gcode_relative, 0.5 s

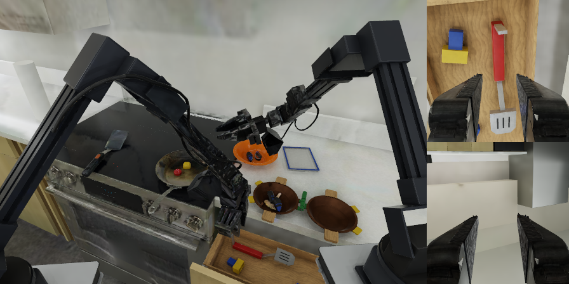R 454 -53 210, -5 95 -29, -100 -5 0, 36. L 261 -90 19, 8 -14 -99, 86 -50 14, 31. Camera -186 16 596, 84 -6 -54, -8 -100 0

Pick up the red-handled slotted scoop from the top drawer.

T1 G91 G1 X15.9 Y20.7 Z17.9 A12.5 B7.3 C-0.4 S35.9
T2 G91 G1 X0.0 Y0.0 Z0.0 A0.0 B0.0 C0.0 S31.4
